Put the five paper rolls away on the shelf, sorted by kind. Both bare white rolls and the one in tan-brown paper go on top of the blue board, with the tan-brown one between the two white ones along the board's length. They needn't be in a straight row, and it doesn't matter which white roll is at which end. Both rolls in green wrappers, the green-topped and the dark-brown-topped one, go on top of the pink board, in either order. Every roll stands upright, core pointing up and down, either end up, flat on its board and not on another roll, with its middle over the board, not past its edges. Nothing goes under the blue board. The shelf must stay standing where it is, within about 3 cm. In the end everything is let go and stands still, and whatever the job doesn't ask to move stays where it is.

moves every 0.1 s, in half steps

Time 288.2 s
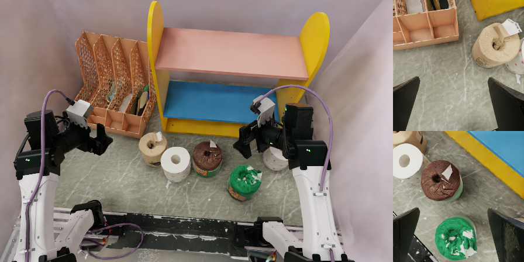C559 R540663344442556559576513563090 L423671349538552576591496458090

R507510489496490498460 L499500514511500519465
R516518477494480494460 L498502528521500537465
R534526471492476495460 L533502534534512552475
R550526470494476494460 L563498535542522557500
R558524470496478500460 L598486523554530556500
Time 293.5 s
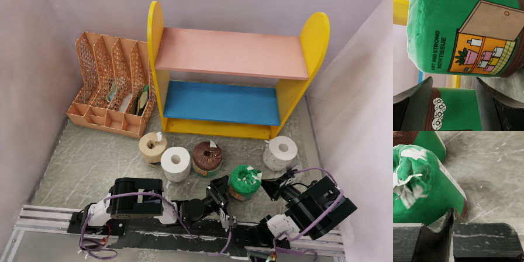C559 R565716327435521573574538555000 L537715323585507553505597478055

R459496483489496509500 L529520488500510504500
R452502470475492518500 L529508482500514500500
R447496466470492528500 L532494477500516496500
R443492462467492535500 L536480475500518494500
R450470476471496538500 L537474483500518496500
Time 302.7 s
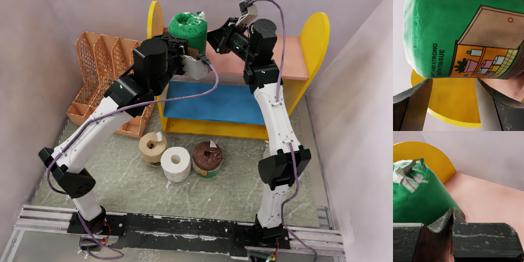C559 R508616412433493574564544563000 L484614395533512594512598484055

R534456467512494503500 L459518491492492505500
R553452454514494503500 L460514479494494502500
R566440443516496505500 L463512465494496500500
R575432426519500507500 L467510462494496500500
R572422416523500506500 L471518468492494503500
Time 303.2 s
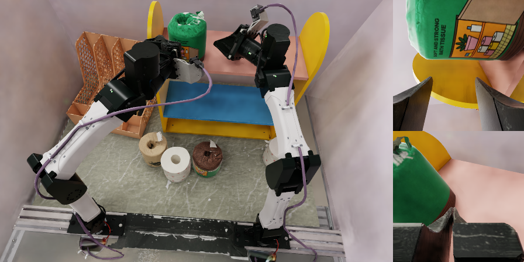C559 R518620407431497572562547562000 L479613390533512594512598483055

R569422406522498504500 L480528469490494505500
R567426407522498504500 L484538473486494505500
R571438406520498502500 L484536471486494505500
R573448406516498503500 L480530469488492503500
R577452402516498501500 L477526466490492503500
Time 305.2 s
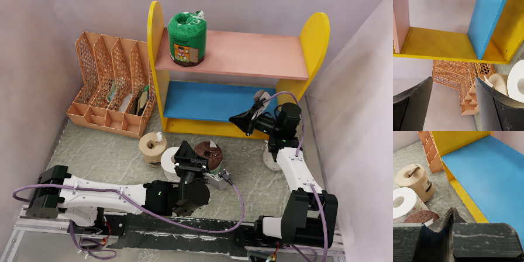C559 R532676370414509550551517584000 L499667333525512596518597483055

R468638529531498480500 L518660467503486490500
R468634525535498481500 L517672483501488492500
R467616509539490483500 L514676505502490496500
R466598499543484487500 L513670519502492496500
R475578494543484489500 L508652527504492494500
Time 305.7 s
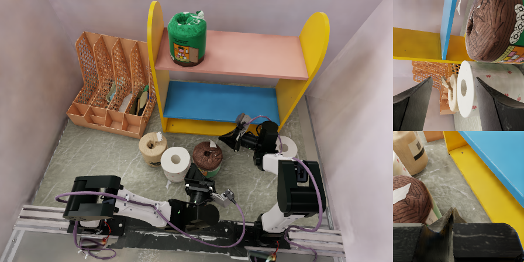C559 R526707368411514543545510589000 L505698329524512596519597483055

R479568490541484491500 L502636532504492494500
R487556491532488494500 L490610533504490500500
R491548493522492496500 L482590525502490504500
R494522498518494497500 L479554518502492506500
R494502504518496497500 L479532512502494506500
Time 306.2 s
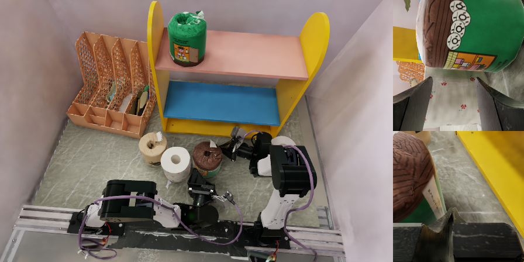C559 R524720364409514539540505592000 L507715333522510597522596485055

R495488508518498499500 L479520510503494508500
R495488508516498499500 L477520510501494510500
R495488508514500499500 L475524510501494514500
R494492504510500499500 L475526510501494514500
R496494504510500499500 L475526510501494514500
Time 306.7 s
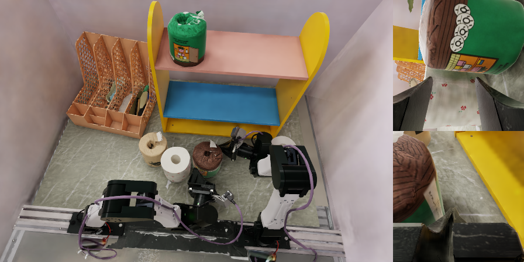C559 R524720365409513539539501592000 L507714333522509597524596485055

R496494504510500499500 L475526510501494514500
R496494506510500499500 L473526510501494514500
R494494506508500499500 L473526508501494516500
R494496504508500499500 L475524508501494514500
R496496504508500497500 L478520506501494512500
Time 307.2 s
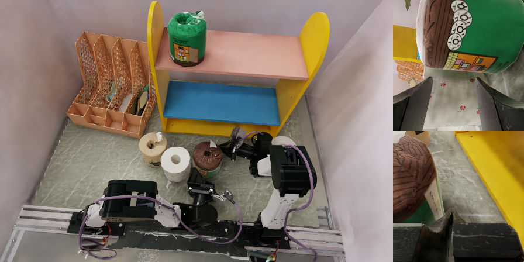C559 R524719365409512539539500592000 L507715333521510597523596485055

R496496504508500497500 L480520506501494512500
R496496504508500499500 L480520506501496512500
R496496504506500500500 L480520506501496512500
R494496504506500500500 L480518506501494512500
R494496504506500500500 L480518506501494512500
R496496504506500500500 L480518506501496512500
R496496504506500500500 L480518506501496512500
R496496504506500500500 L480518506501496512500
R496496504506500500500 L480518506501494512500
R496496504506500500500 L480518506501494512500
R496496504506500500500 L480518506501494512500
R496498504 L480518506501496512500
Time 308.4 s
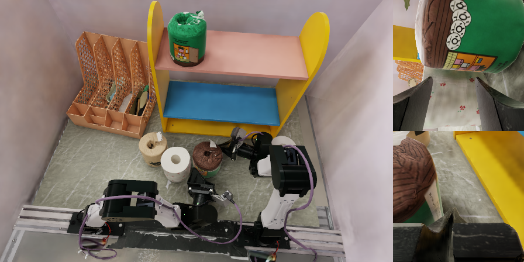C559 R524719365409512539539498592000 L506715333521510597523596485055

R496500502 L480518506501496512500
L480518506501494512500
L480518506501494512500
L480518506501496512500
L480518506501494510500
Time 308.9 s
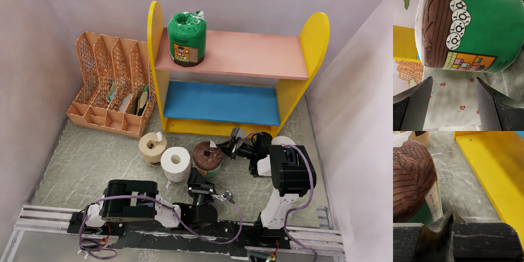C559 R524718365409511539539497592000 L506716333521510597522596485055

R491498491502504500500 L505514516500500506500
R487494481502506500500 L530510528500504502500
R477500458494496502500 L535508533
R472500444488486505500 L534504531498506498500
R471496440485478507500 L528502522498508496500
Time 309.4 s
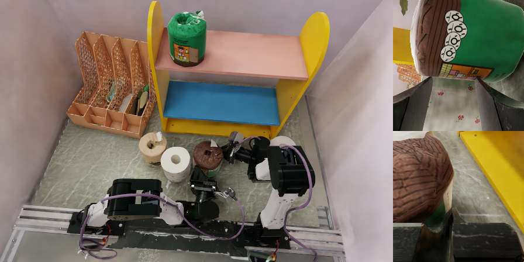C559 R522721362409513540540498591000 L509716336520509598523596486055

R464500428481470509500 L530502520496510496500
R460496427477466510500 L532494520496512496500
R458494423475462512500 L534488522496514498500
R467476430477464512500 L540470525496514500500
R473458440481464511500 L544454529496514500500
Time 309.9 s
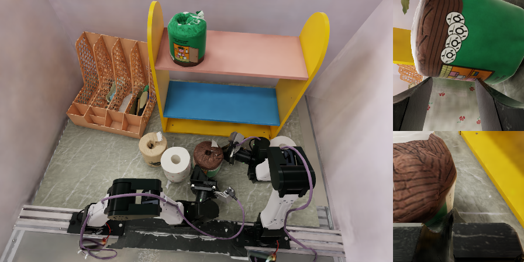C559 R523721361410514540541500591000 L509715337520509598521597487055

R480432443479464514500 L553428534496518502500
R486410443479464516500 L557404538496522500500
R492380442477466518500 L561378537498530502500
R497358438475466520500 L565360533498536502500
R499340434477468520500 L564348527498542502500
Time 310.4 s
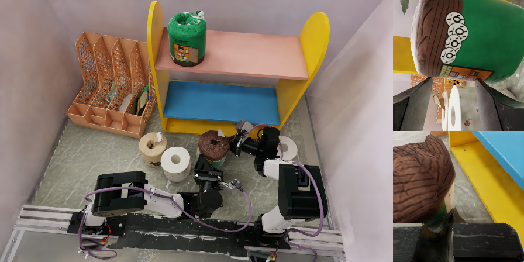C559 R528703365411513544545501589000 L513698341524508597519597487055

R499332432479470520500 L562342521498546502500
R497334432481476519500 L557346516500550504500
R497336436481482517500 L553352510500550506500
R497338434481488517500 L549358506501552508500
R497334436483490515500 L546358502501554508500
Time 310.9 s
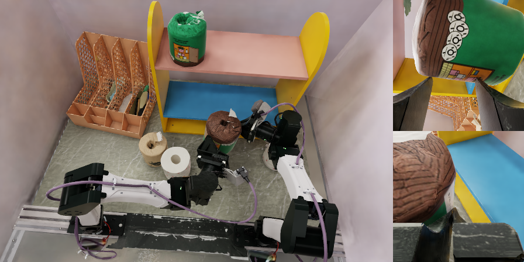C559 R534674365414509550551501586000 L517668343541506591518597485055

R495330434487494515500 L542360501501556508500
R493328434489496515500 L540362499501556508500
R489332441489500515500 L536368499501556510500
R488334445489502513500 L536372497501558510500
R482336451491504513500 L540390501499558512500
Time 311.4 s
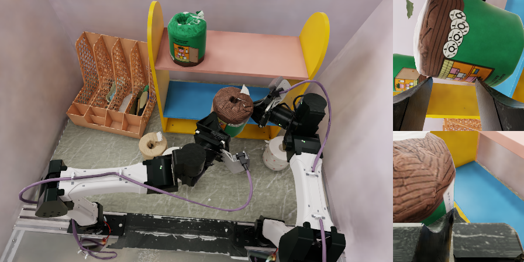C559 R538644365420505560560502580000 L519638345560504580515597483055

R481338455491506511500 L548406502497560516500
R475340466495506510500 L547410512497558516500
R468340476497502508500 L544414519495556516500
R457356491499496508500 L539428539497546512500
R450372502500490506500 L538442551497538510500
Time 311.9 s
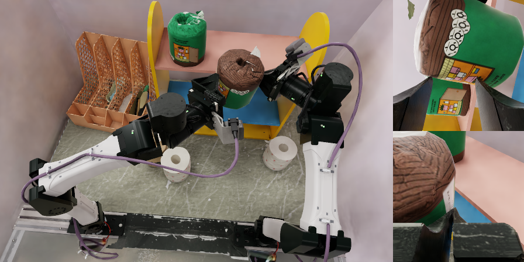C559 R540614369430500571571498570000 L517609352574501567514598483055

R448406500500486506500 L538474553497528508500
R447428494500480506500 L538492551499520508500
R452454472498478506500 L542516527497518508500
R452462453498476506500 L543524511496518506500
R453464439500476506500 L542526497496518506500
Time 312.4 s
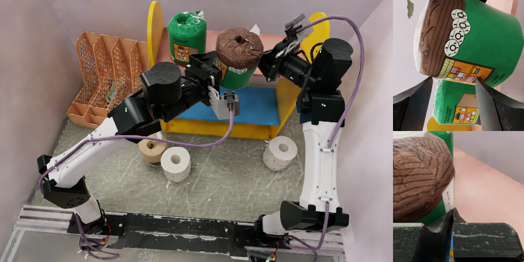C559 R539608378432500573573499568000 L516603362576501565513598483055

R453460437502476506500 L542524493498518504500
R453458435504476504500 L542522493498516504500
R451458438504476504500 L540522495498516504500
R453458437504476504500 L540522495498516504500
R451458438506476504500 L540522495498516504500
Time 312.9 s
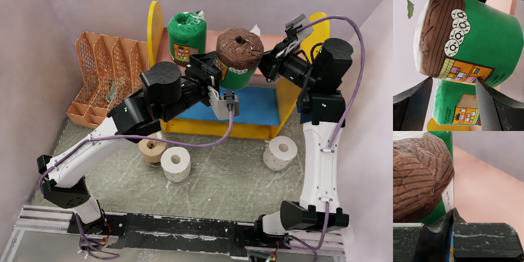C559 R540608378432501573573501568000 L516603362576502565513598482055

R451458438506474504500 L540524495498514504500
R451458438506474504500 L540524495498514504500
R451450458512472503500 L549530516500518500500
R448442478518470503500 L561536537504522498500
R448456506516468503500 L561544564504522498500
R448474524514466503500 L561554584504520500500
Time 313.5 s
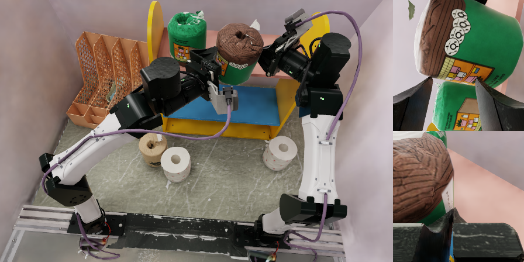C559 R540608384432500573573499568000 L517604368577499564514598484055

R444488530504466504500 L559568592498518506500
R442490528498464504500 L557574594493518511500
R439464515506464504500 L552550582496516504500
R438446499514464503500 L551532566500516500500
R435442463516464503500 L543522533504516498500
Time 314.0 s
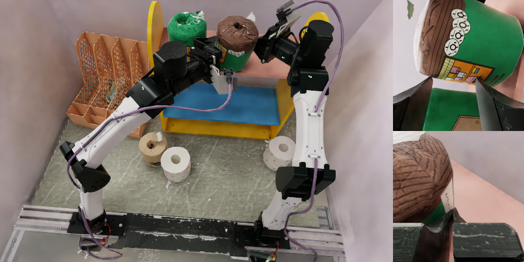C559 R541616404432502573573502568000 L519611387576501565513598483055

R433440437518464503500 L533514510504516496500
R432452425516464503500 L532524496502518498500
R432466425512464503500 L534538493500516498500
R432476423508464503500 L533544489498518500500
R431468417508466503500 L533540485498518498500
